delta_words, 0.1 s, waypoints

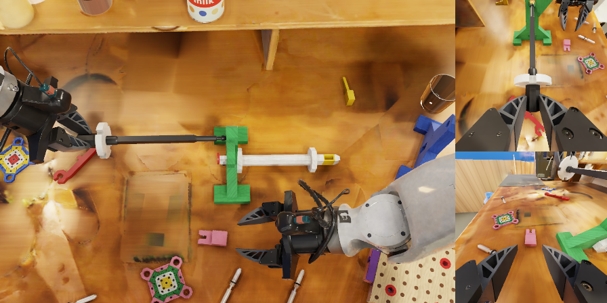R 37 745 171, -85 52 7, 8 0 100, 45. L -249 655 322, 49 87 2, 3 1 -100, 24. Camera 784, 0 91 42, 100 0 0

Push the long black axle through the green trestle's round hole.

R right 0 tipaway 0 open 1 L right 9 up 1 away 1 cw 1 close 24
